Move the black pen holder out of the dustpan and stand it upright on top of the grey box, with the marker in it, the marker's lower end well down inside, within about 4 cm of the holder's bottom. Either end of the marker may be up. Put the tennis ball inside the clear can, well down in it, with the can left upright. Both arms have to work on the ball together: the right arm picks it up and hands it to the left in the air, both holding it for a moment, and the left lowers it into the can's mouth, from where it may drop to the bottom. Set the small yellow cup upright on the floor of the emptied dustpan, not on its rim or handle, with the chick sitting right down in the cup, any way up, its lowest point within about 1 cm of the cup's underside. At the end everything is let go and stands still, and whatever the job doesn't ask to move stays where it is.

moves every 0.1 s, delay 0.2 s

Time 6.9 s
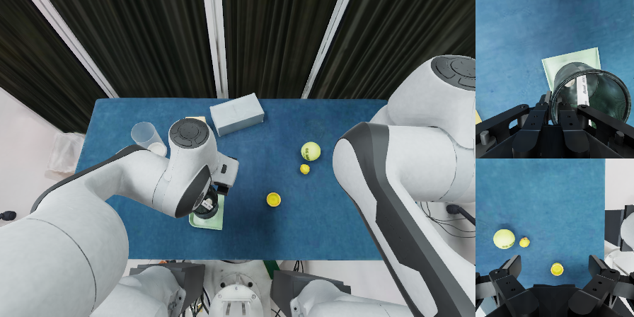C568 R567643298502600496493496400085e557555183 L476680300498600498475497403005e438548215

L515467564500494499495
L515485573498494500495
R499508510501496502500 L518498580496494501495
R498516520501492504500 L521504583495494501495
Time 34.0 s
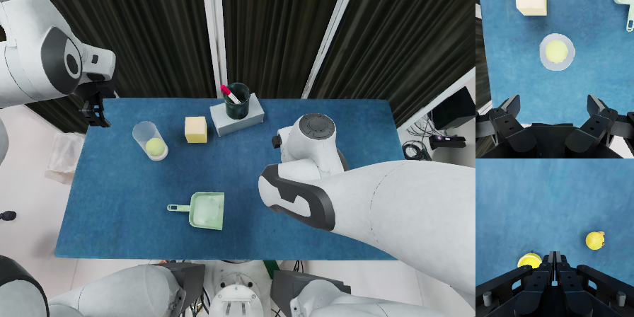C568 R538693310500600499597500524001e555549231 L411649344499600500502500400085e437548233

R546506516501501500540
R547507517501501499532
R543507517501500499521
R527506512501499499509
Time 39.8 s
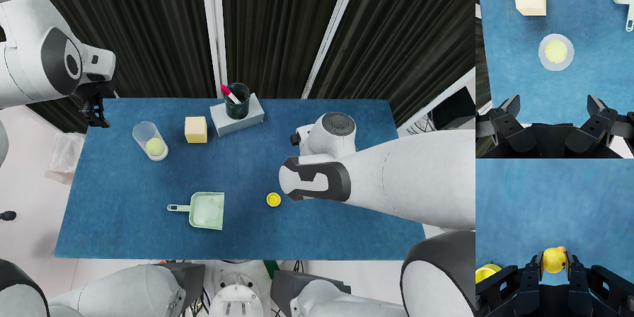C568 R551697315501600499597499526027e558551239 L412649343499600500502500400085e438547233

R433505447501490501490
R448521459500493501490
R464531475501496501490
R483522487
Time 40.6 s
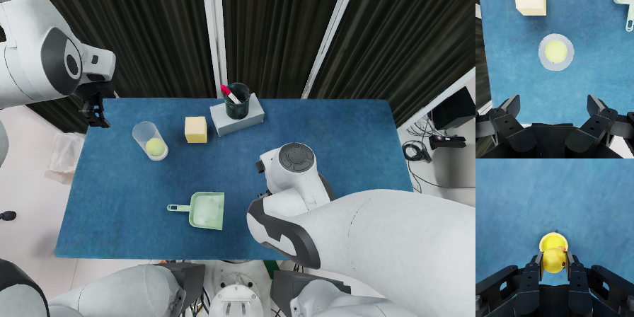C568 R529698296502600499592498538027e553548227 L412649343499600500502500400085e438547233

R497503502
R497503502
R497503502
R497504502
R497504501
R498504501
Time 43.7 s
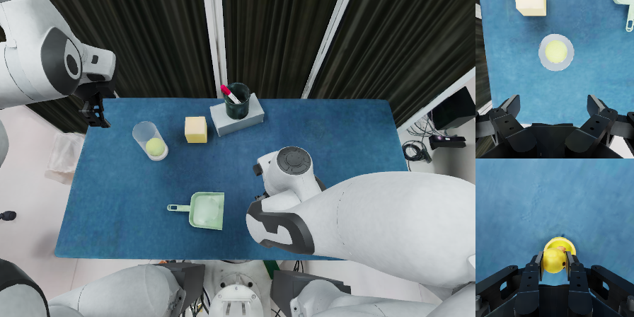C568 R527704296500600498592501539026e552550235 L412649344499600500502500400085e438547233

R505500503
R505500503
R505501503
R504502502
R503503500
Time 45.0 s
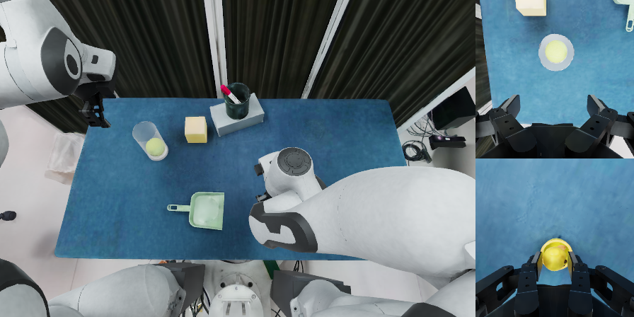C568 R528705297500600499592500538046e553550237 L412649344499600500502500400085e438547233

R501501499500500500512
R501501498
R501501498
hold
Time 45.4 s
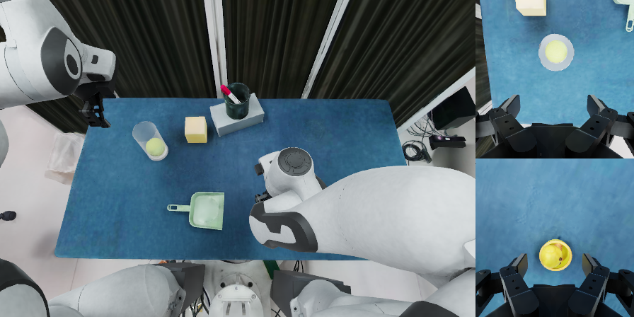C568 R528705297500600500592500538070e553550237 L412649344499600500502500400085e438547233

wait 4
R500506502
R499513505
R499517506
R499519506
R500515505
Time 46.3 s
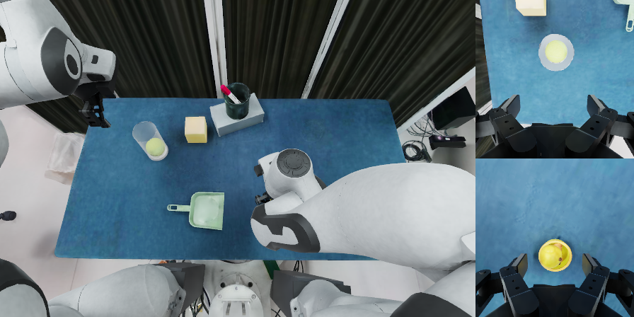C568 R528707297501600501592499539070e553551240 L412649344499600500502500400085e438547233

R500509504
R500503506
R499500507
R499499508501501500460
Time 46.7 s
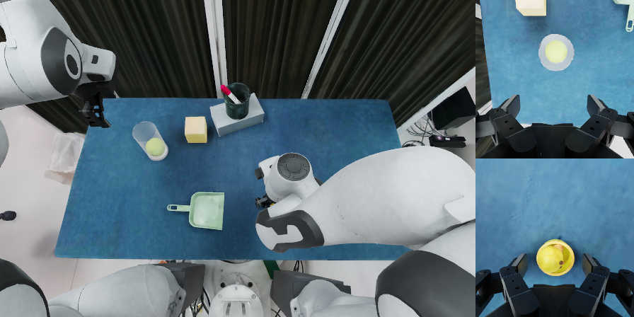C568 R529711296500600499592500539070e553552245 L412649344499600500502500400085e438547233

R499499508501501500460
R499499507501501500460
R500499507500501500460
R500499506500501499460
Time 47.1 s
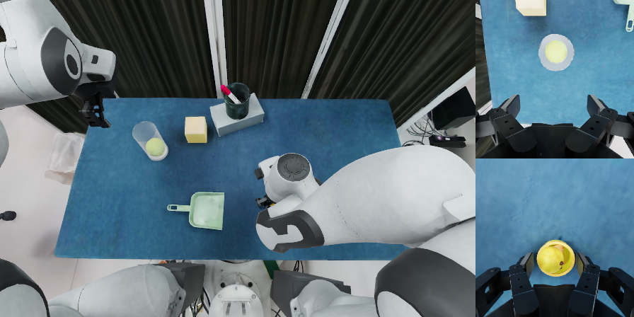C568 R529711296500600500592500539043e553552245 L412649344499600500502500400085e438547233

R499500504500500499460
R498501501499500499460
R497501499499500500460
R498501498
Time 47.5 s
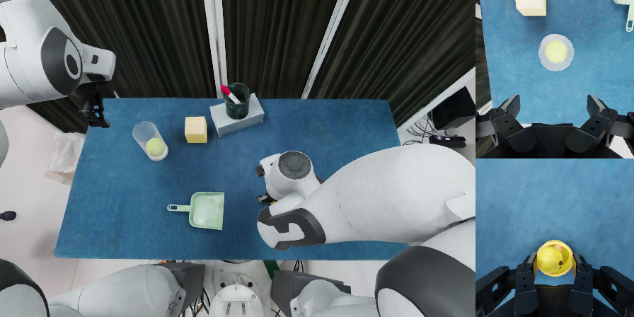C568 R529710298500600501593499538041e554552246 L412649344499600500502500400085e438547233

hold
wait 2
R499491499
R499482499
R498466498500496500490
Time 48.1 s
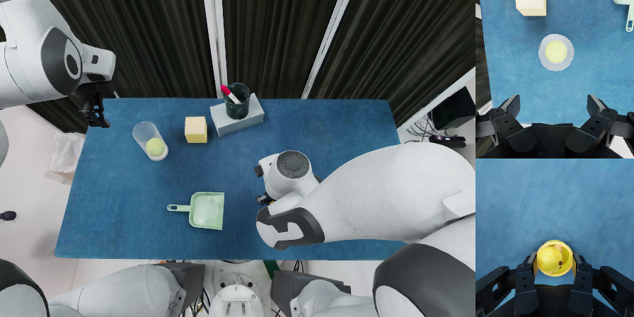C568 R528711298500600500593500538041e553552245 L412649344499600500502500400085e438547233

R500451500501493499490
R487442499503488499490
R473440497504484499490
R453454492505481499490
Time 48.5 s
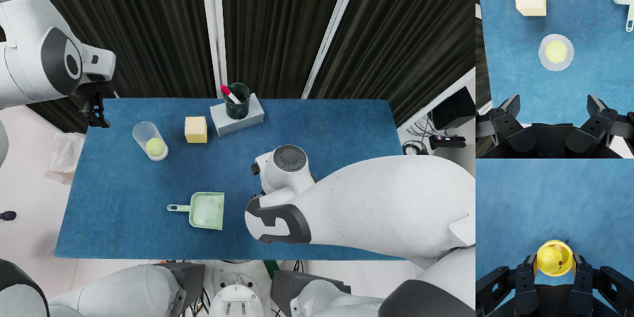C568 R525703297499600496592502540041e552550237 L412649344499600500502500400085e438547233

R439471487504480499490
R432486485503480500490
R431495486501482500490
R430501490500483500490
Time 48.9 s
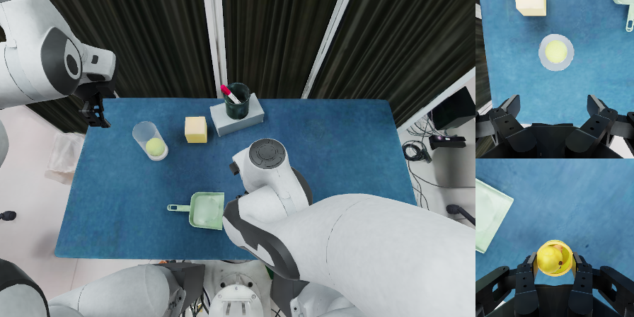C568 R507692294500600500582500557041e550548225 L412649344499600500502500400085e438547233

R428505494500483500490
R429514497500483500490
R430521498499483500490
R448531501499488500490
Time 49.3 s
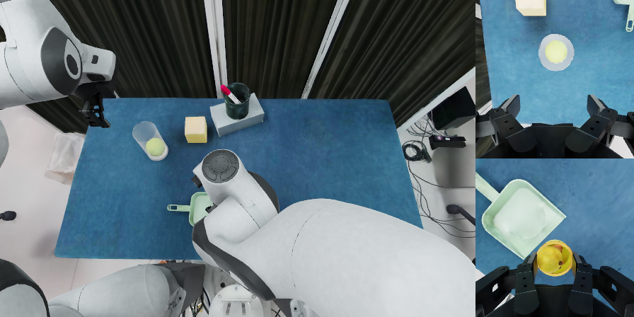C568 R486691290500600501571499571041e546550231 L412649344499600500502500400085e438547233

R464537504498493500490
R485526504499497500490
R499512503
R505501504
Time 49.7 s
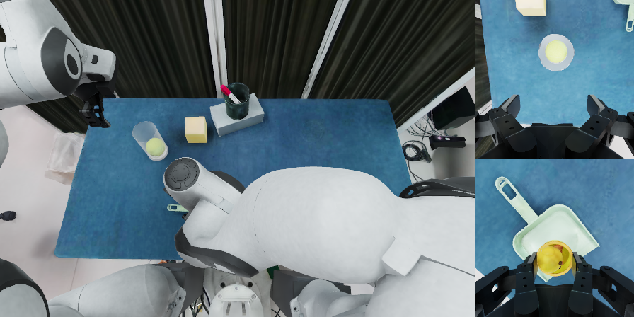C568 R473698288501600499563500577041e541554243 L412649344499600500502500400085e438547233

R505493506503499501490
R505492507504499501490
R505492507504499501490
R505492507504499501490
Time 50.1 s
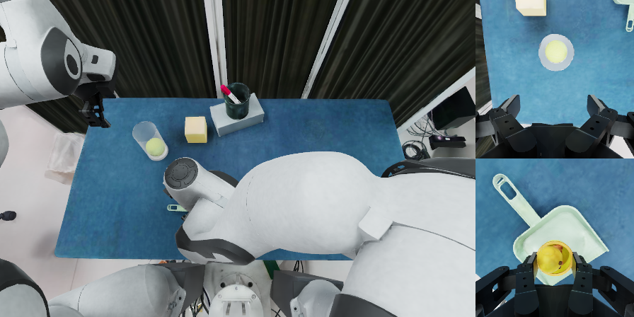C568 R472702287501600497564502577041e540556247 L412649344499600500502500400085e438547233

R505492506504499501490
R506493506503499501490
R507495504503499500490
R508497502
R507500499
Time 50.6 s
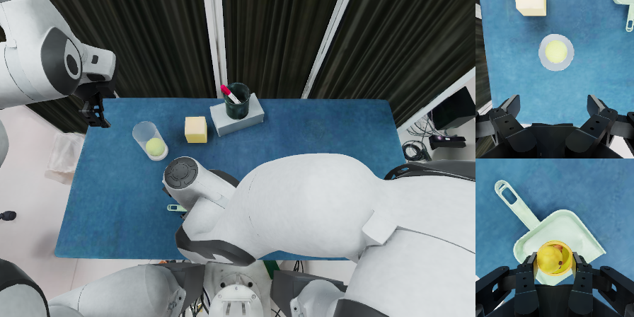C568 R472700288500600499564501577041e540555247 L412649344499600500502500400085e438547233

R504501498
R501502499
R499501500
R498501500
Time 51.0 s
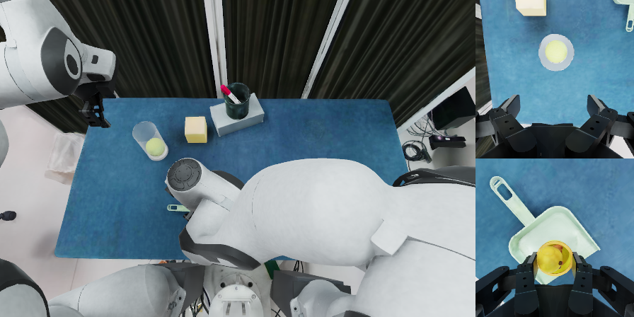C568 R474700288501600500563499578041e541554245 L412649344499600500502500400085e438547233

R498501501
R498501500
R498501500
R498501500
R498501500
R498501500
R498501500
R498501500
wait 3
R499506501
R499512501
R500520501
R500526500
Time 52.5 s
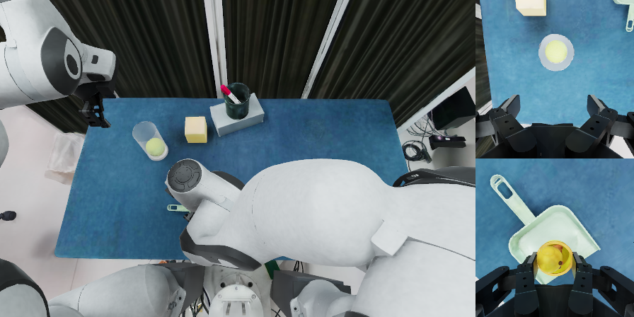C568 R474700288501600501562499579041e541555246 L412649344499600500502500400085e438547233

R500528500
R498528499
R496522499
R495516499
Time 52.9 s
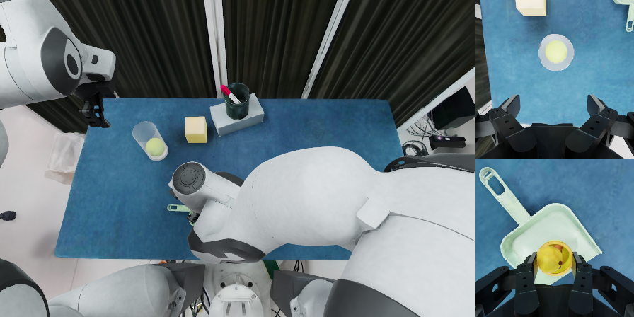C568 R475706289500600501561499579041e540557250 L412649344499600500502500400085e438547233

R496508498
R499503497
R499500498
hold
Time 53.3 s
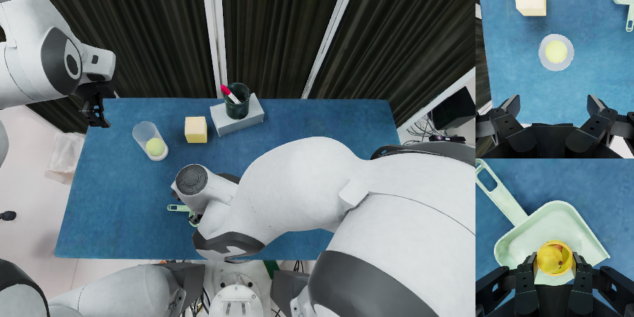C568 R475710288500600499562501579041e538559254 L412649344499600500502500400085e438547233

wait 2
R500500498501502499514
R500500499501502499514
R500500499501501499514
R501499499500500500511
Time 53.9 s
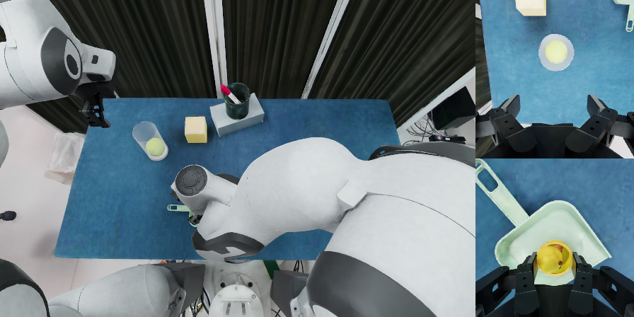C568 R475710288500600500563500578044e538559254 L412649344499600500502500400085e438547233

R501499501
R502498502
R502498502
R501498502
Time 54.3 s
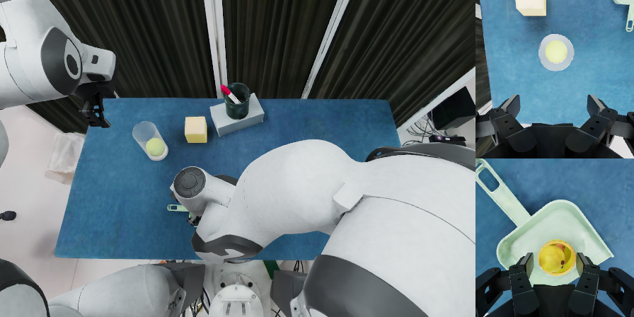C568 R474710288500600500563500578055e537559253 L412649344499600500502500400085e438547233

R501498501
R501498501
R501499501
R501490500
R500481499
R500468498
R503457497
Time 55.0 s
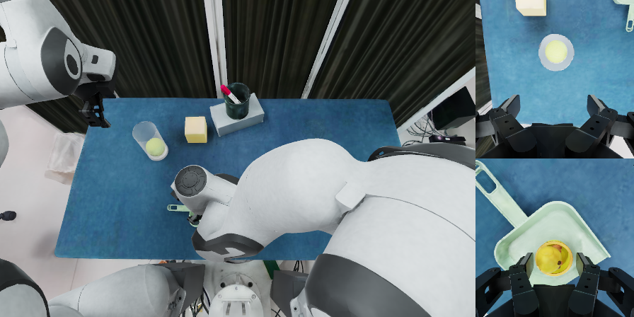C568 R474709288500600500563500578055e538559253 L412649344499600500502500400085e438547233

R505447496
R507442495
R509448494
R509456493
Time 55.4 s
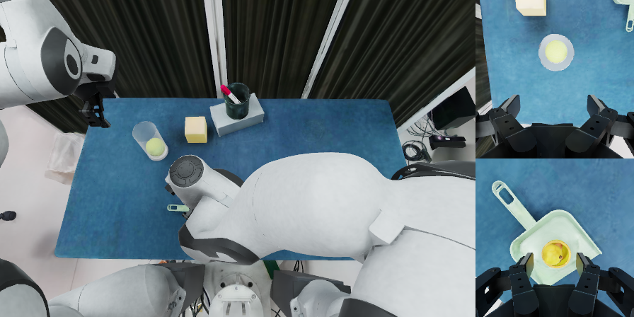C568 R472698289498600499563502577055e542554245 L412649344499600500502500400085e438547233

R509473493
R508488493
R507499492
R505504492
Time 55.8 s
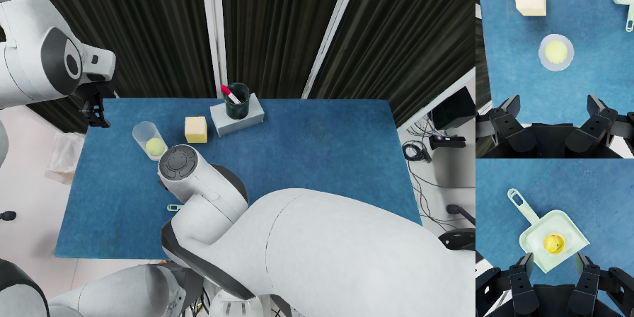C568 R473684290500600502563499578055e545550231 L412649344499600500502500400085e438547233

R504504492
R503503493
R502502495
R501501496
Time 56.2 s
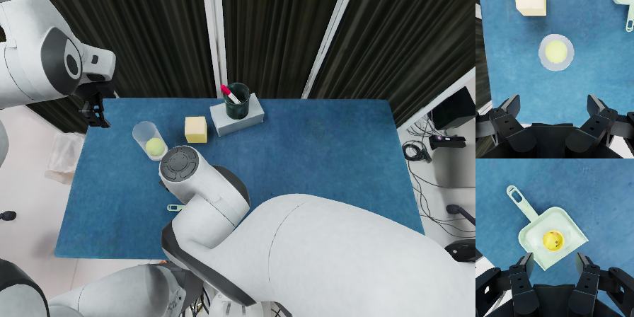C568 R474684289500600501563499578055e545550229 L412649344499600500502500400085e438547233

hold
hold
hold
hold
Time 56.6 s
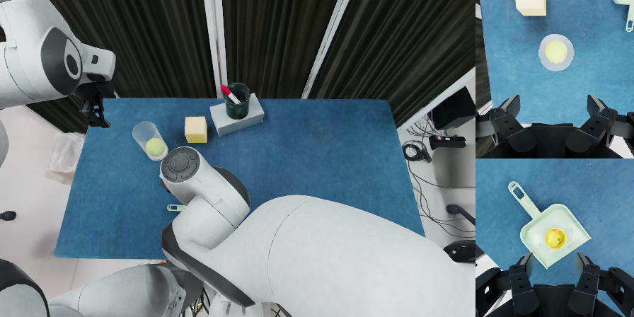C568 R474685288500600500563500578055e545550229 L412649344499600500502500400085e438547233

hold
hold
hold
hold
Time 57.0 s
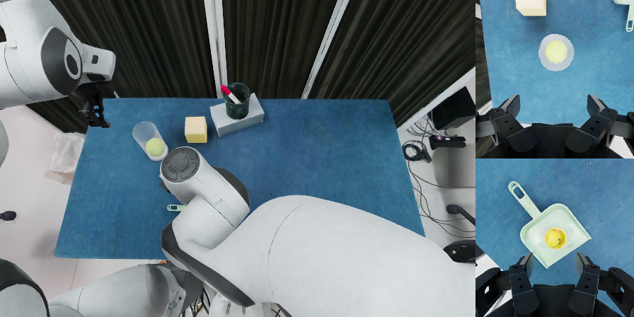C568 R475685288500600499563500578055e545550229 L412649344499600500502500400085e438547233

hold
hold
hold
hold
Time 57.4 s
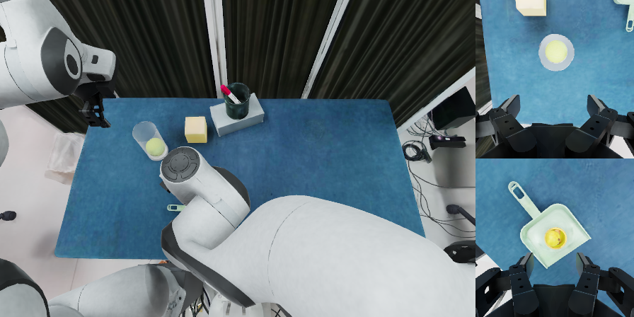C568 R475685288500600500563500578055e545550229 L412649344499600500502500400085e438547233

hold
hold
hold
hold
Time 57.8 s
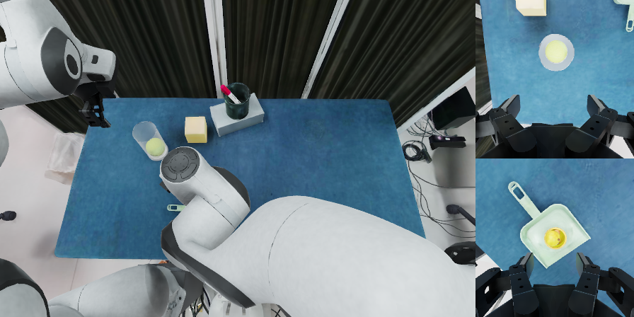C568 R475685288500600500563500578055e545550229 L412649344499600500502500400085e438547233

done
